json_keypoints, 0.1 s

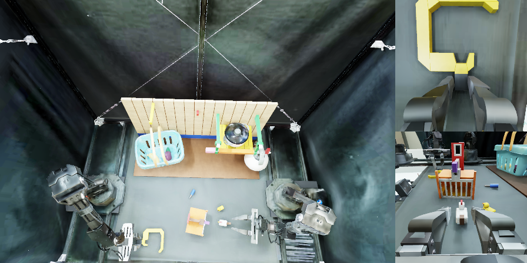R -132 -187 66, 10 98 -17, 99 -11 0, 33. L -221 262 14, 1 -27 -96, -100 -4 0, 18. Camera -216 12 1228, 44 -1 -90, 2 -100 2
{"right": {"points": [-144.6, -305.0, 86.7, -158.4, -184.6, 66.1, -106.0, -190.2, 65.9]}, "left": {"points": [-223.1, 294.1, 129.3, -240.3, 261.4, 13.6, -202.5, 262.9, 13.7]}}

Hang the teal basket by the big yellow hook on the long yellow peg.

{"right": {"points": [-144.7, -304.9, 86.7, -159.1, -184.5, 66.1, -105.4, -190.3, 65.9]}, "left": {"points": [-223.5, 293.9, 136.6, -231.8, 261.5, 20.9, -211.8, 262.3, 20.9]}}
